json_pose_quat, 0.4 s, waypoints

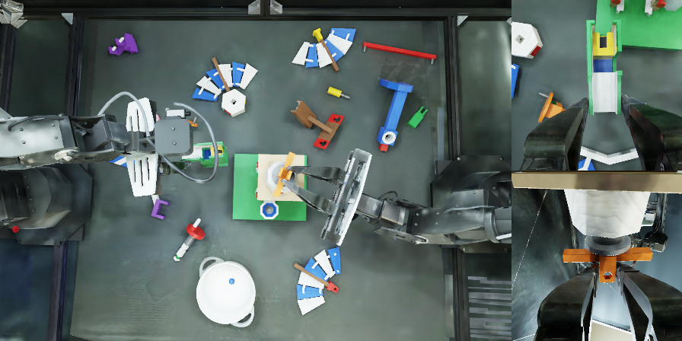R 39 -49 204, 34 94 0, -94 34 0, 14. L 84 141 126, 5 -48 -88, -99 -11 1, 28. Camera 2 -4 694, 9 2 -100, 1 -100 -2
{"right": {"position": [0.039, -0.049, 0.204], "rotation": [0.580, -0.403, 0.579, 0.407], "gripper": 0.014}, "left": {"position": [0.084, 0.141, 0.126], "rotation": [0.168, 0.722, -0.646, 0.183], "gripper": 0.028}}

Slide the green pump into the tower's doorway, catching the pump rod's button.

{"right": {"gripper": 0.000}, "left": {"position": [0.057, 0.107, 0.121], "rotation": [0.179, 0.694, -0.673, 0.183], "gripper": 0.000}}
